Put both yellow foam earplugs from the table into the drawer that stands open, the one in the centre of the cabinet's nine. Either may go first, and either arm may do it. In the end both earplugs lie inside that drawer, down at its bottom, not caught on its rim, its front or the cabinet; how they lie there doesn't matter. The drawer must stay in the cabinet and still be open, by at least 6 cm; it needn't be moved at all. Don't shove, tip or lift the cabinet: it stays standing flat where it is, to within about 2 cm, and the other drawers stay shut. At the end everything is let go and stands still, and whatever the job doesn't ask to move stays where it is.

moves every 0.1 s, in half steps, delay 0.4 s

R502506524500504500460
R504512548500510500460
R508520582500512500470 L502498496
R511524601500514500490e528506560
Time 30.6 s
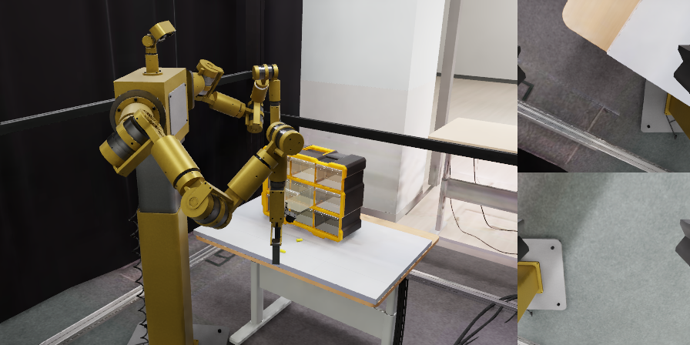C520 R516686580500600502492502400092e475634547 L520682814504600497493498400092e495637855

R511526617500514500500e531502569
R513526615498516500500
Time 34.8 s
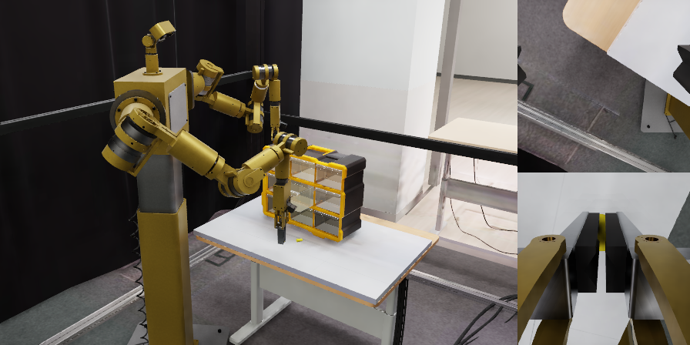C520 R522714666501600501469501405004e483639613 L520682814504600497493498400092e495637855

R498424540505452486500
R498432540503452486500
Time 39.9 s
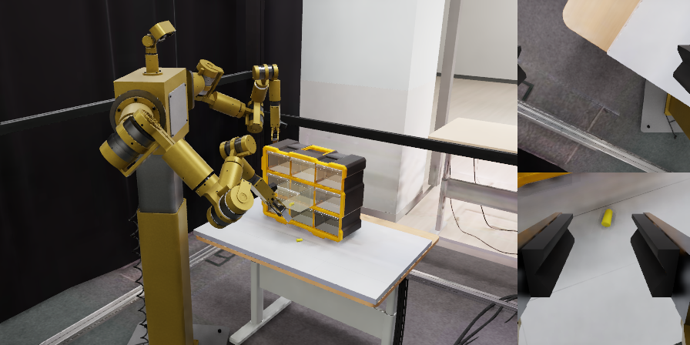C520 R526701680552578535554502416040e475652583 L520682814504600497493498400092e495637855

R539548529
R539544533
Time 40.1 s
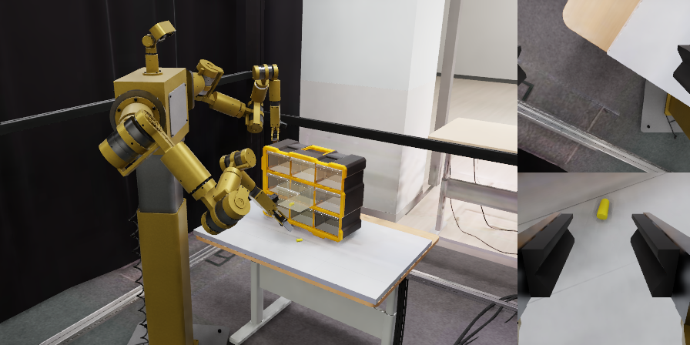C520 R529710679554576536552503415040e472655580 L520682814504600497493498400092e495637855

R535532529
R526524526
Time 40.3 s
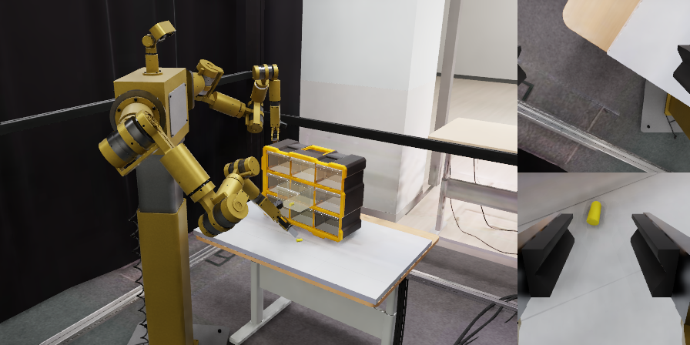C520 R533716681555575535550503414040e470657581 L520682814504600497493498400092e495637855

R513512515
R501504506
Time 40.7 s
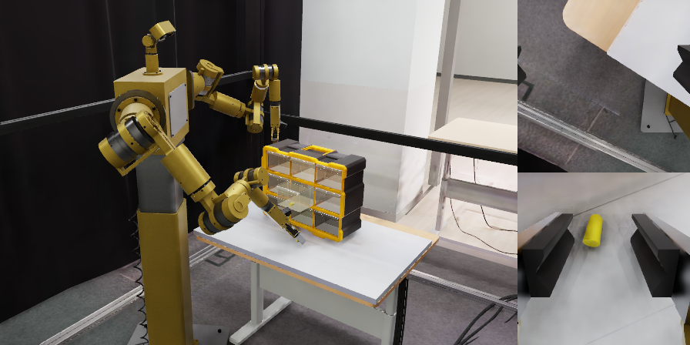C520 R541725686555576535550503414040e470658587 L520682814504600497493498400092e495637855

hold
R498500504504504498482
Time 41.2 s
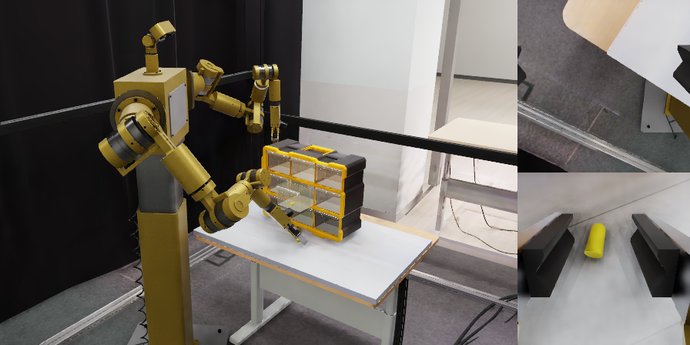C520 R542726688555576535550503414040e470658589 L520682814504600497493498400092e495637855

R498500502500500500492
hold
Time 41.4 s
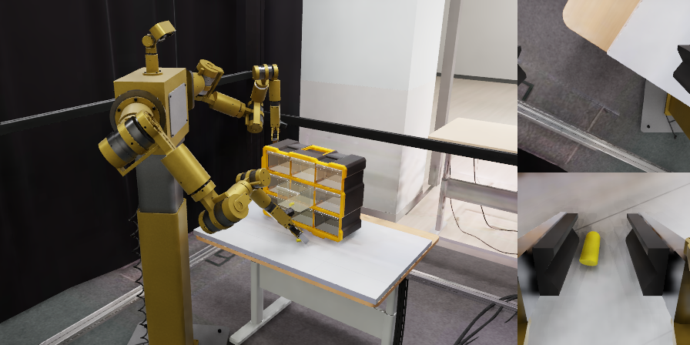C520 R544725687558574534548503412027e469659589 L520682814504600497493498400092e495637855

R485482493
R470466485498498502500
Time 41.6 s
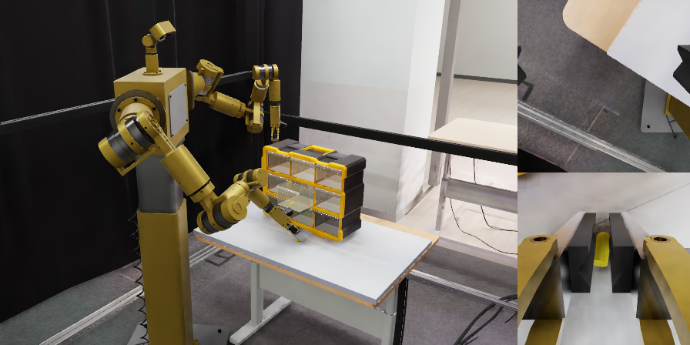C520 R543725688559574534546504411006e468660590 L520682814504600497493498400092e495637855

R460444478496494504499
R453426474494492505499
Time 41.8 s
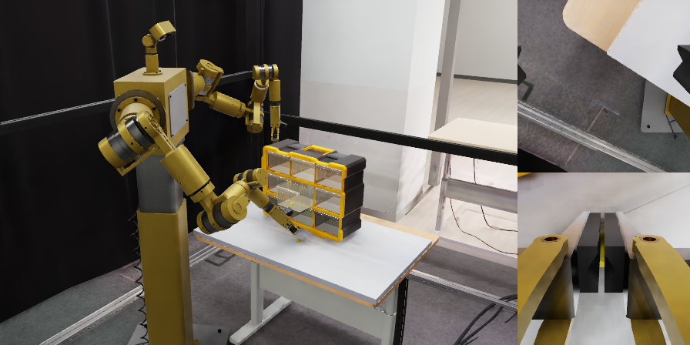C520 R543725688559573534546504411002e468660590 L520682814504600497493498400092e495637855

R456406478493490507499
R457396486491488509499
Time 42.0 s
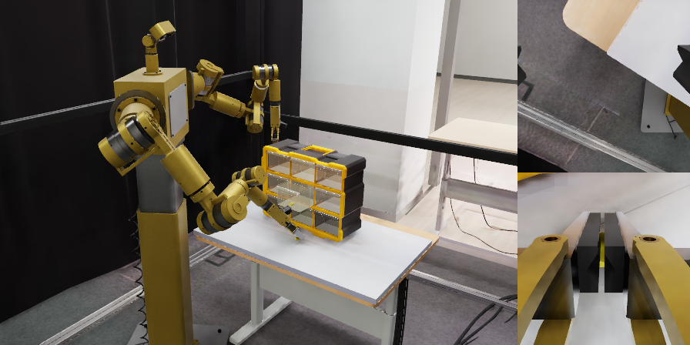C520 R540723688558574534547504412002e468659589 L520682814504600497493498400092e495637855

R472384497489484509499
R476380506487480511499
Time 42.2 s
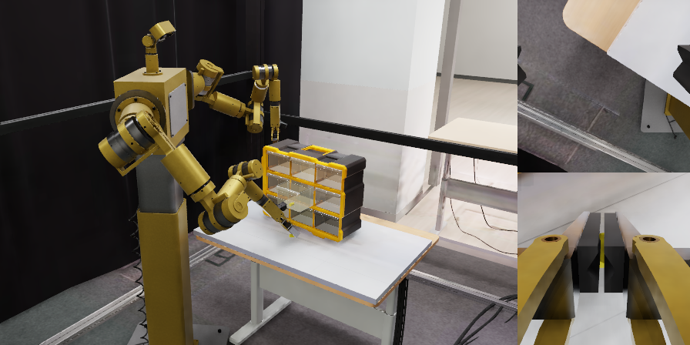C520 R535717685555576534548503412002e470657587 L520682814504600497493498400092e495637855

R492376519487480515499
R501378530486478517499
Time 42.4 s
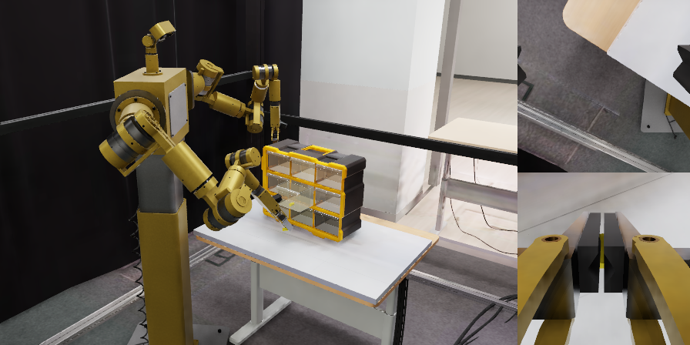C520 R528708682551580533552502414002e475653586 L520682814504600497493498400092e495637855

R519388550483478516500
R532400567483480516500
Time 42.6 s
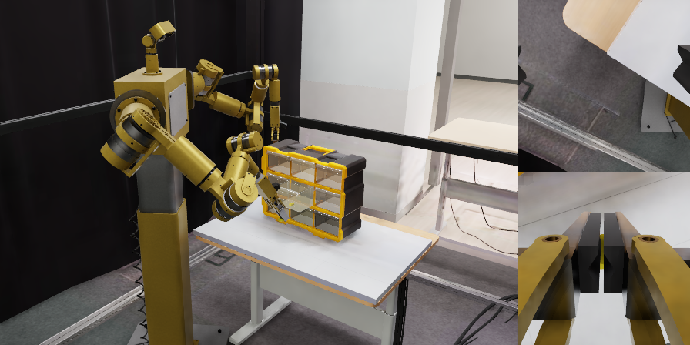C520 R524697681544584531557500418002e481645589 L520682814504600497493498400092e495637855

R539434577489484513500
R545462578493490509500
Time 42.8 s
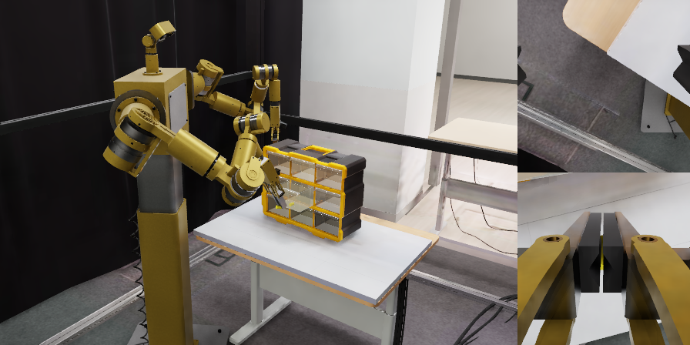C520 R523685683535589530564500423001e487635596 L520682814504600497493498400092e495637855

R536486559495494507500
R524496546
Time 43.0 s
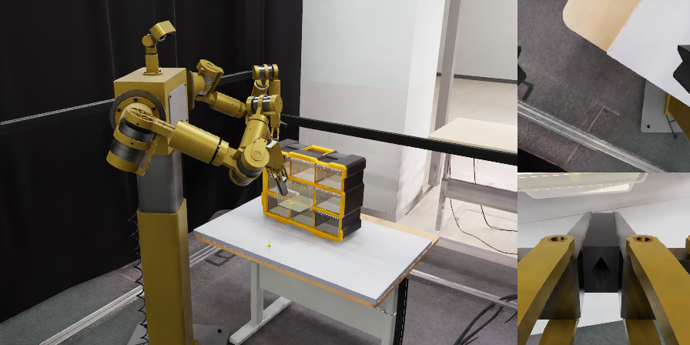C520 R525675688527593526571499429000e491623606 L520682814504600497493498400092e495637855

R510500523
R499498506
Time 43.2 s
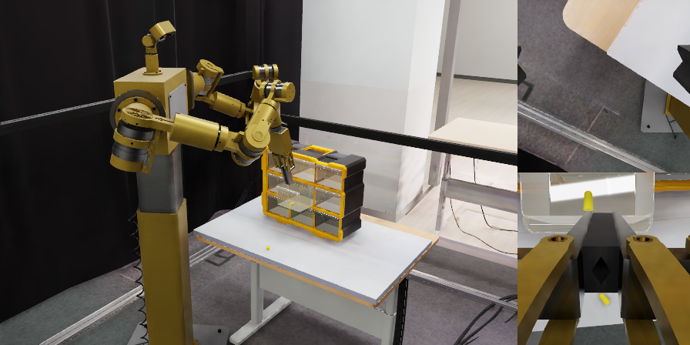C520 R530670696521595524575500433000e492612616 L520682814504600497493498400092e495637855

hold
hold
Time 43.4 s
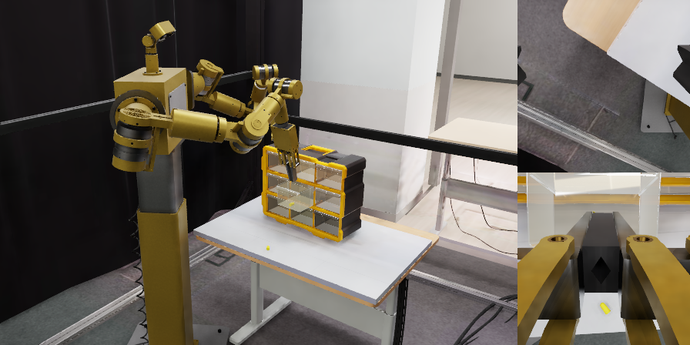C520 R534669701519596522576500435000e490607623 L520682814504600497493498400092e495637855

R482498480496492502500
R464496459494486503500
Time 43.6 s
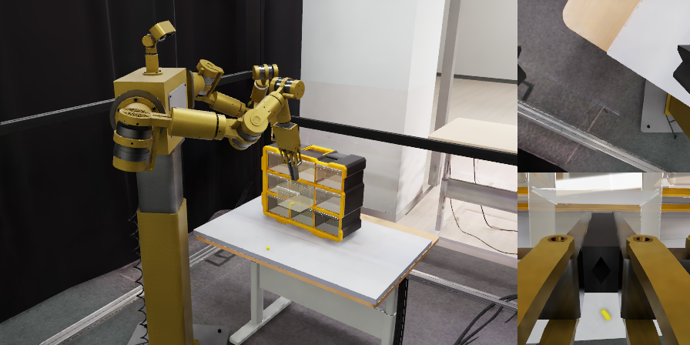C520 R535669703519596522576500435000e490605626 L520682814504600497493498400092e495637855

R454506436490480503500
R442520421486472503500
R444550421484464503540
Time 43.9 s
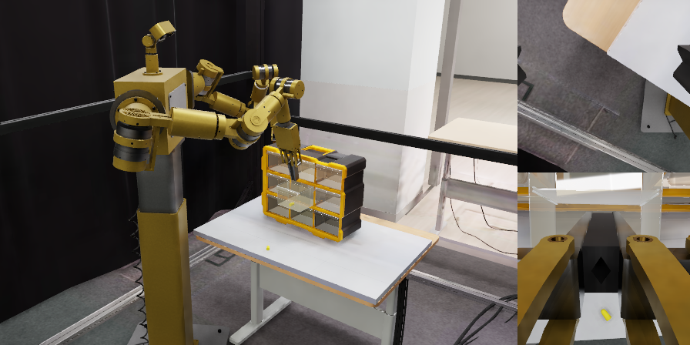C520 R534669702518596522577500436000e490605625 L520682814504600497493498400092e495637855

R449576424482460506540
R462598439483464508532
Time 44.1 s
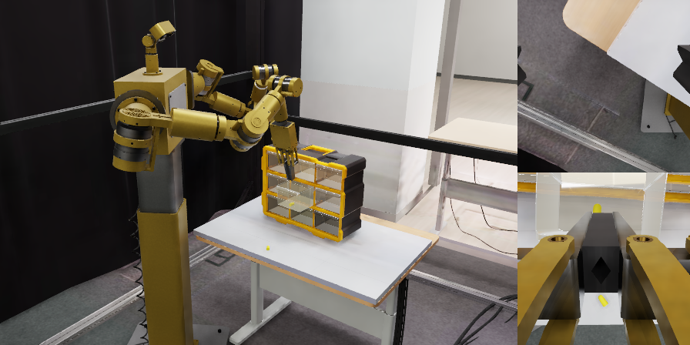C520 R529668698516597521581499441000e491606622 L520682814504600497493498400092e495637855

R472612454483464508512
R474612462485468507500
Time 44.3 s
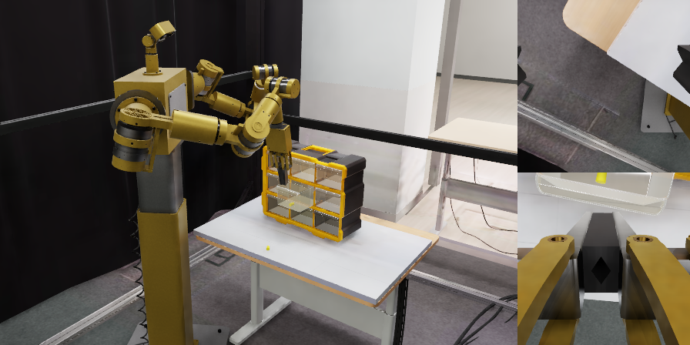C520 R523671690512598517588498452004e492610617 L520682814504600497493498400092e495637855

R479604468486472505500
R484588475490480503500
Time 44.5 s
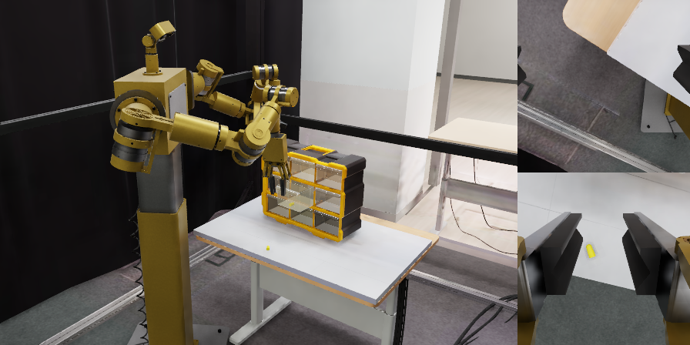C520 R518679682508599513594497467033e493615613 L520682814504600497493498400092e495637855

R484574483494488503500
R489568485496492502500
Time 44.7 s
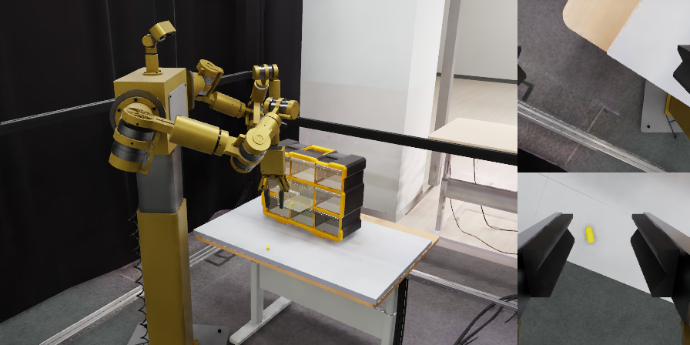C520 R515691678504600508598498481040e492619611 L520682814504600497493498400092e495637855

R489566487496492502500
R489566487496494502500
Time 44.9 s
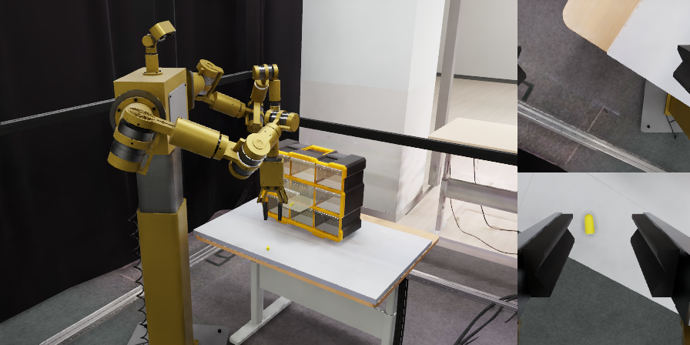C520 R513701675502600503600498490040e490624610 L520682814504600497493498400092e495637855

R491566489
R491554493498498502500
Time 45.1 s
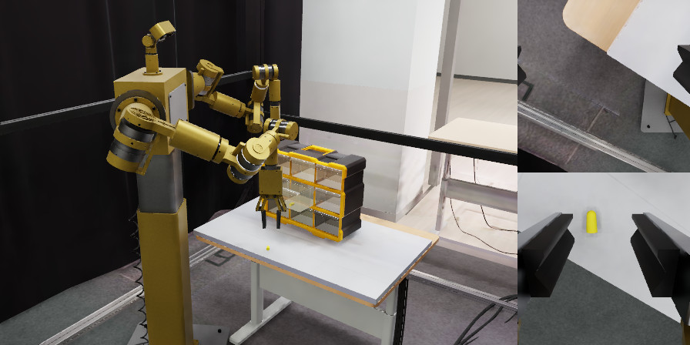C520 R512709674502600502600498495040e489627610 L520682814504600497493498400092e495637855

R493542493
R496522496
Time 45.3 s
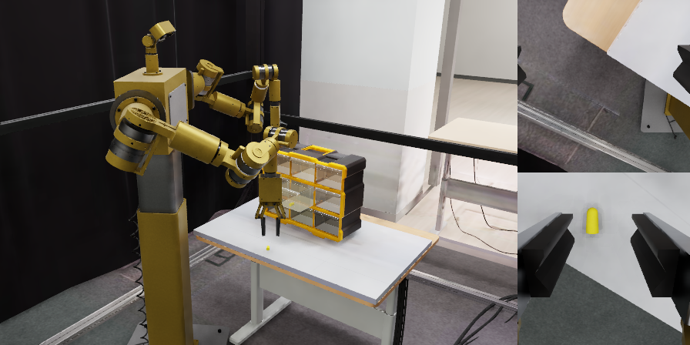C520 R512716673501600501600499497040e488630609 L520682814504600497493498400092e495637855

R498508498
hold
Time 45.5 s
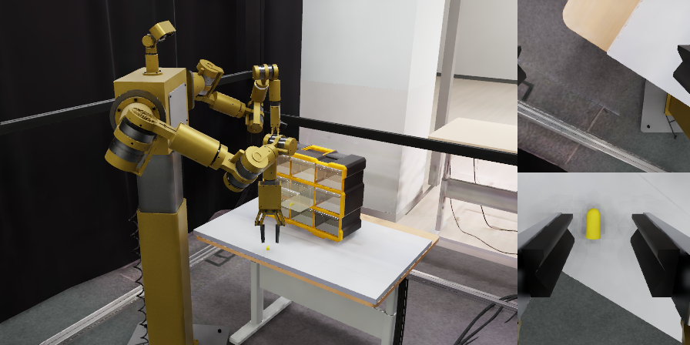C520 R511722672501600500600499498040e487633609 L520682814504600497493498400092e495637855

hold
hold
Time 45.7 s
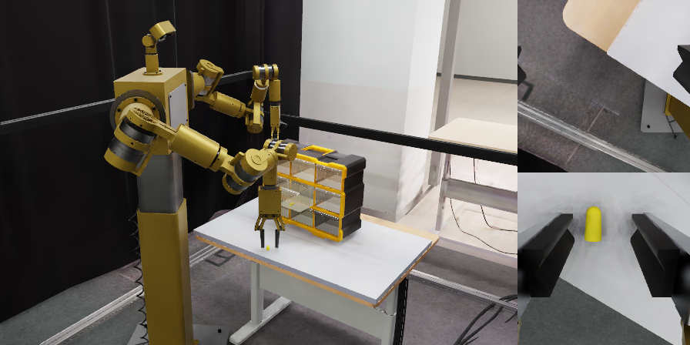C520 R511726671500600500600500499040e486635609 L520682814504600497493498400092e495637855

R492502505500506500500
R489504509500514500500
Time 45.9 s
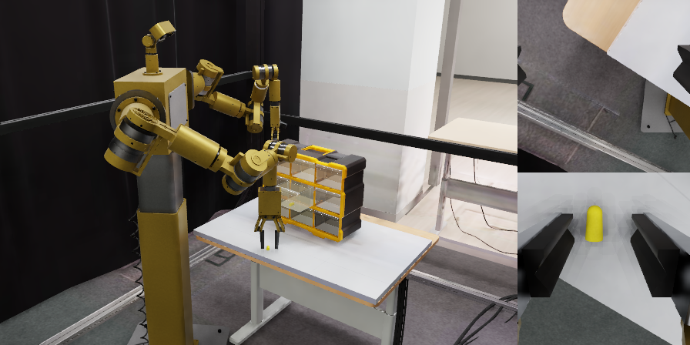C520 R511726671500600500600500498040e486635609 L520682814504600497493498400092e495637855

R492504505500508500484
R496502502500500500484
R500500500500500500473
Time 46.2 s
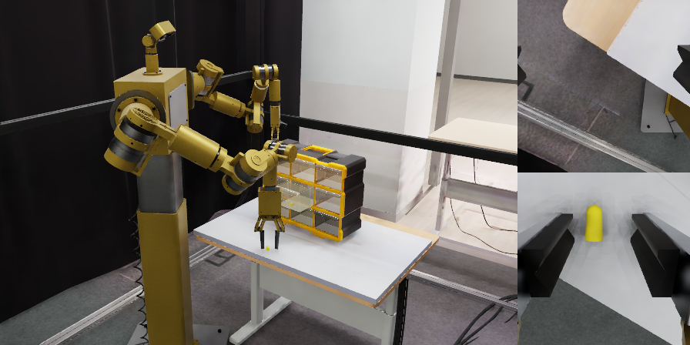C520 R511726671500600500600500497040e485635609 L520682814504600497493498400092e495637855

R500500500500500500483
R500500500500500500493
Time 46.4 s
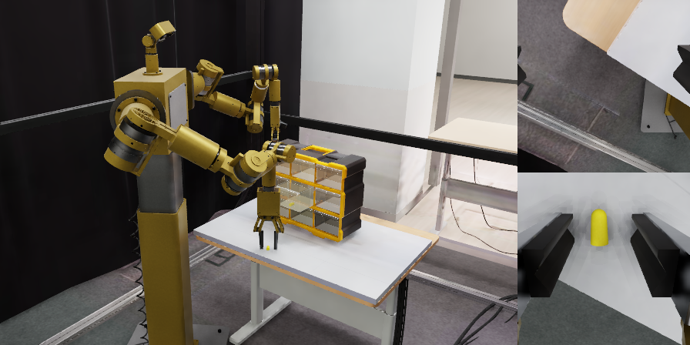C520 R510727672500600499600500493037e485636609 L520682814504600497493498400092e495637855

hold
R500476500502502500500
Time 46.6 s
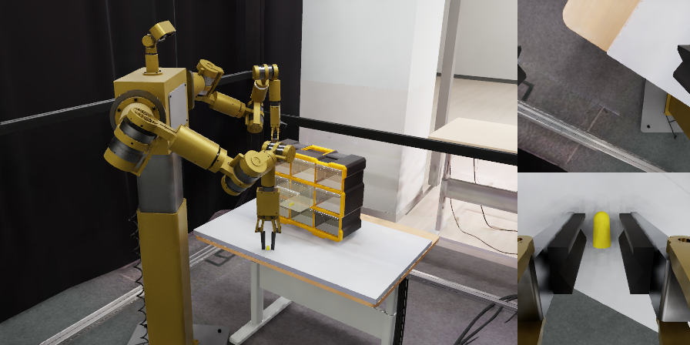C520 R509727672500600500600500493019e485636609 L520682814504600497493498400092e495637855

R500450500502504500500
R506422501504508498500
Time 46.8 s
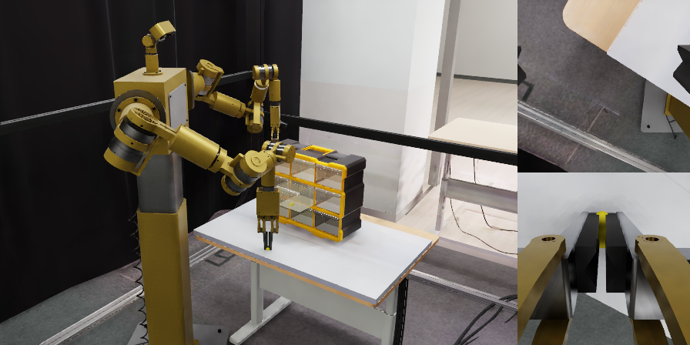C520 R509727672500600499600500493004e485636609 L520682814504600497493498400092e495637855

R509404507506512495500
R517392512508516495500
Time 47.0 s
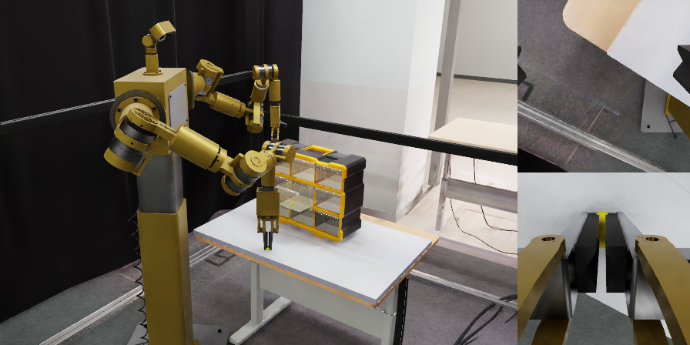C520 R509727672500600499600500493004e485636609 L520682814504600497493498400092e495637855

R520384518510520495500
R526384526513526493500
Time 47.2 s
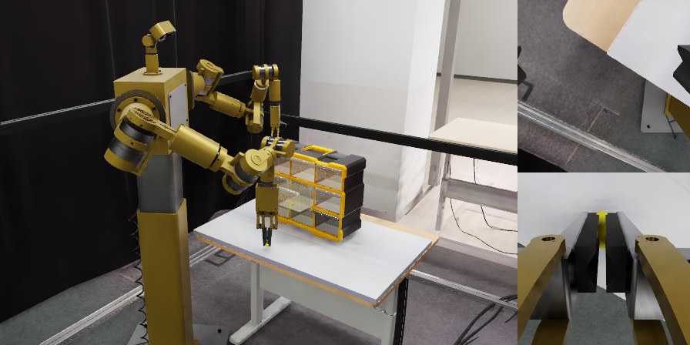C520 R508721672500600500600500491004e486634608 L520682814504600497493498400092e495637855

R529386531515530493500
R536392541515534493500
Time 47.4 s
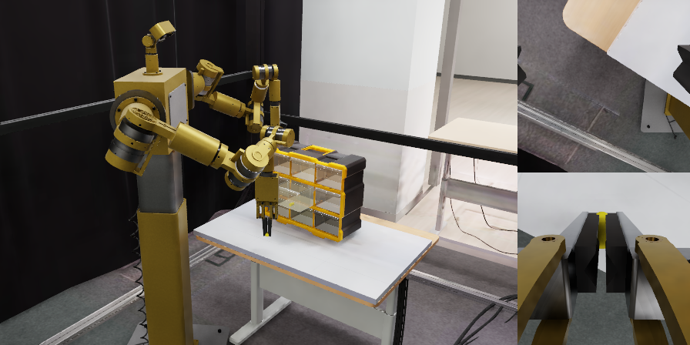C520 R509710672501600502599499485004e488630608 L520682814504600497493498400092e495637855

R543398550517536490500
R552414563517534492500
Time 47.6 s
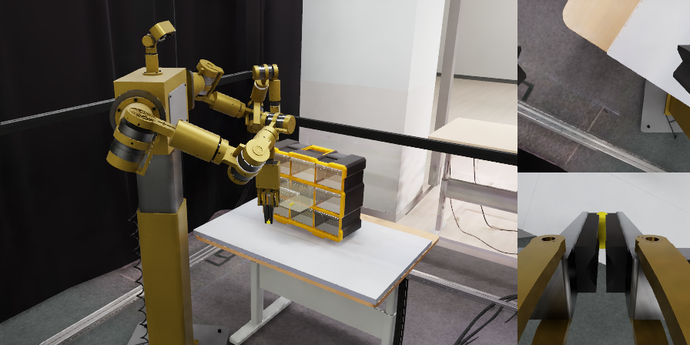C520 R511698675503600506597498476004e490625608 L520682814504600497493498400092e495637855

R561432575515532493500
R559458577512524495500
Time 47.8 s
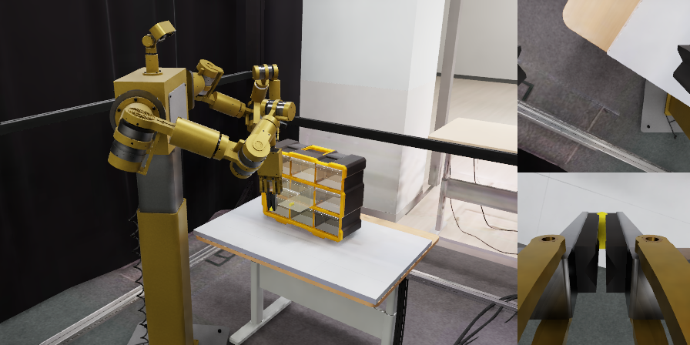C520 R514686678507599511593498464004e492621609 L520682814504600497493498400092e495637855

R555480575508514497500
R539494557504510500500
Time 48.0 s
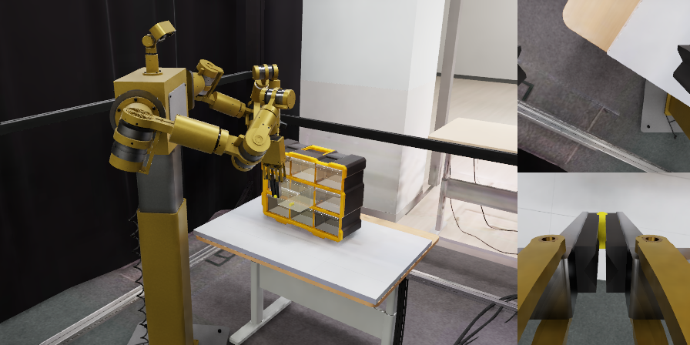C520 R519676684511598516587498451004e492616612 L520682814504600497493498400092e495637855

R526500544504506500500
R512500523
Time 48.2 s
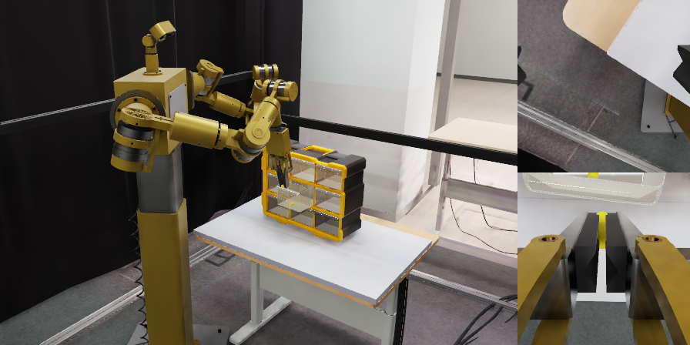C520 R526670692516597519580499441004e492611617 L520682814504600497493498400092e495637855

R501500506
hold
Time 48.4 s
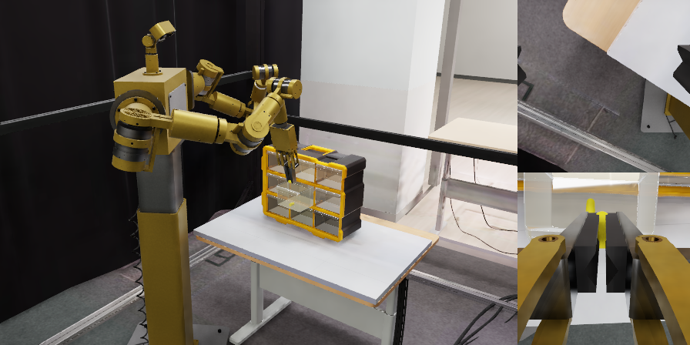C520 R532669699518596521577499436004e491607623 L520682814504600497493498400092e495637855

hold
R502522502
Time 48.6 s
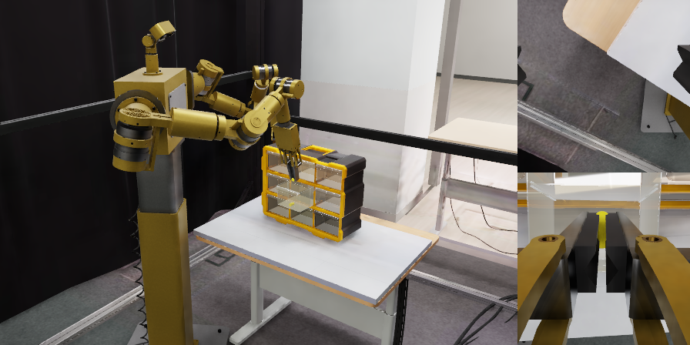C520 R535669703519596522576500435004e489605626 L520682814504600497493498400092e495637855

R504544504
R500556504
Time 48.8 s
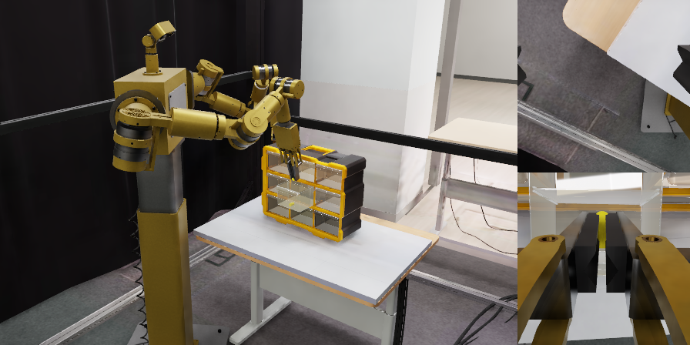C520 R535669703519596522576500435004e489605626 L520682814504600497493498400092e495637855

R500560504
R500560504498500500500
R500560504
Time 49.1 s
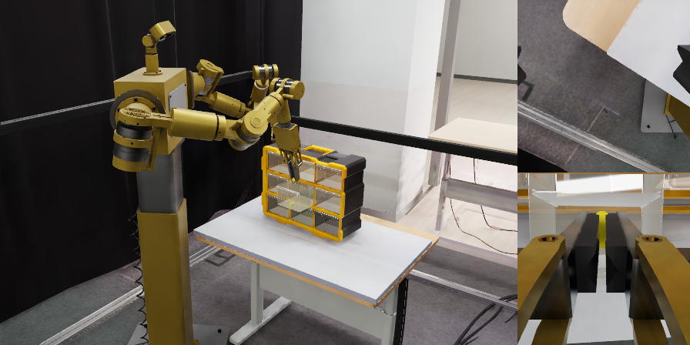C520 R535671704519595523576500435004e489606626 L520682814504600497493498400092e495637855

R500546504
R498532500
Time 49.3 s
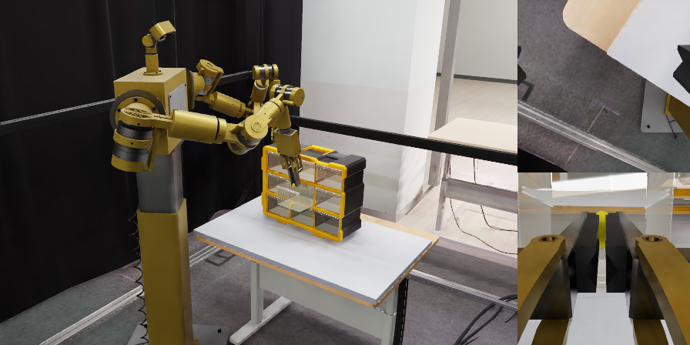C520 R536677705519595523576500435004e489610626 L520682814504600497493498400092e495637855

R500516500500498500518
R498506500500498500518
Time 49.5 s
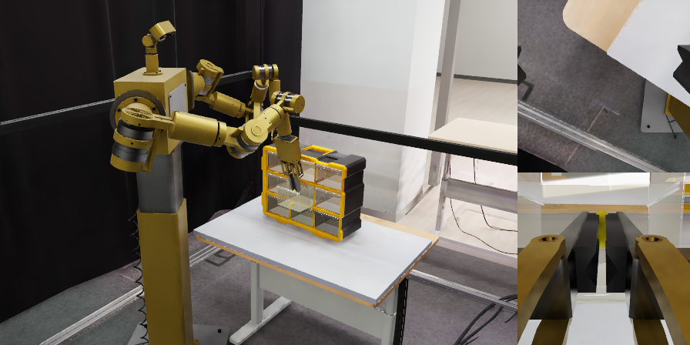C520 R537683705520596522576500435004e488613626 L520682814504600497493498400092e495637855

R500500500500500500511
hold
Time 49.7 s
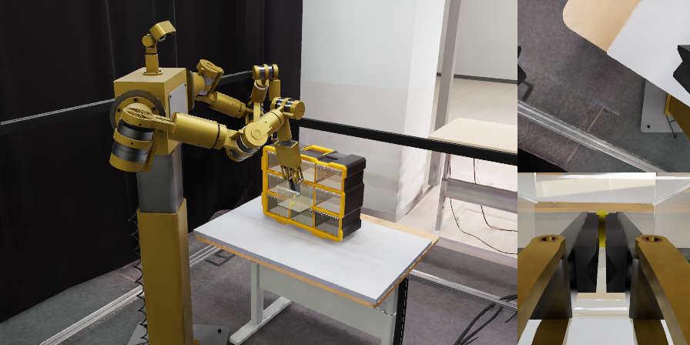C520 R537687705519596522576500435004e487615626 L520682814504600497493498400092e495637855

hold
hold
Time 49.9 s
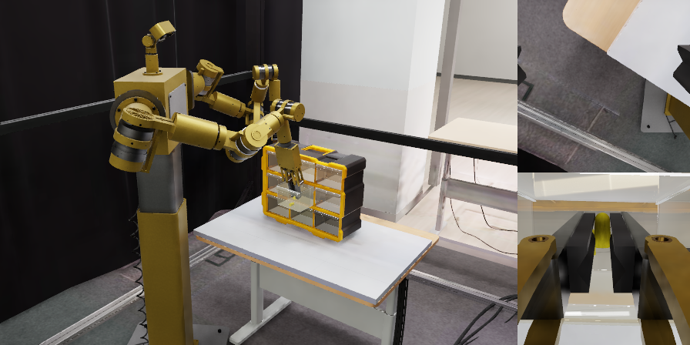C520 R537689705519596522576500435015e487616626 L520682814504600497493498400092e495637855

R498472498
R495444494
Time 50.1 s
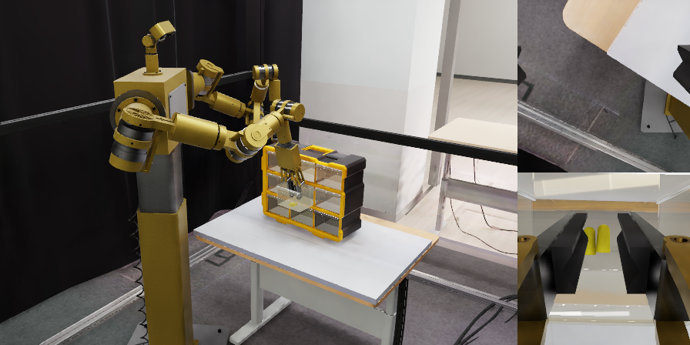C520 R537689705519596522576500435021e487616626 L520682814504600497493498400092e495637855

R495420494502502498500
R495408492
R484408481509500491540
